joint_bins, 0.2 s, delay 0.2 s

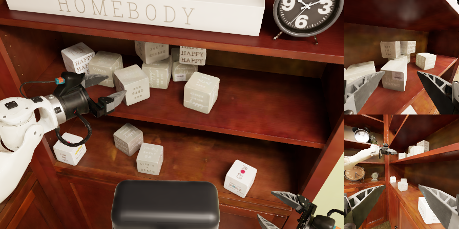R joints -134 -62 126 -114 47 -6 71, 279 -237 190, 58 81 9, 81 -58 0, 85. L joints 67 -33 -85 -114 -65 35 -21, 506 157 385, 69 -71 -13, -72 -70 -2, 84. Camera -112 -11 889, 72 2 -70, 3 -100 0

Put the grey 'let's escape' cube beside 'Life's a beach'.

128 128 128 128 128 128 128 255 85 102 155 189 146 112 90 255
